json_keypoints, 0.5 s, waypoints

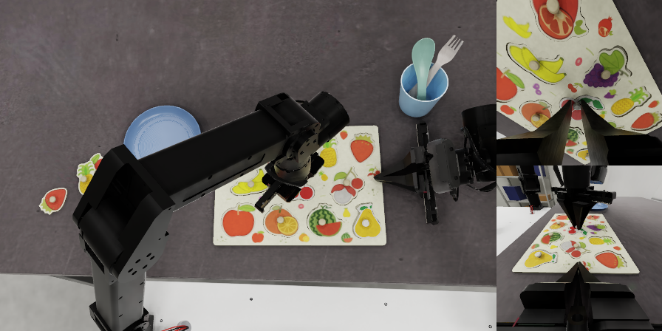R 266 -110 13, -3 93 -37, 100 3 0, 0. L 256 37 19, 0 1 -100, 77 -64 -1, 16. Camera -3 1 842, 33 14 -93, 4 -99 -13
{"right": {"points": [269.6, -221.2, 57.3, 256.4, -110.0, 13.0, 276.4, -109.4, 13.0]}, "left": {"points": [255.5, 36.3, 139.0, 269.4, 26.1, 18.9, 241.8, 48.8, 19.1]}}

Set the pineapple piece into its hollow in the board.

{"right": {"points": [268.3, -222.3, 54.0, 255.9, -112.7, 5.5, 275.9, -112.3, 5.4]}, "left": {"points": [255.9, 41.2, 161.3, 272.6, 28.7, 41.2, 239.4, 56.1, 41.4]}}
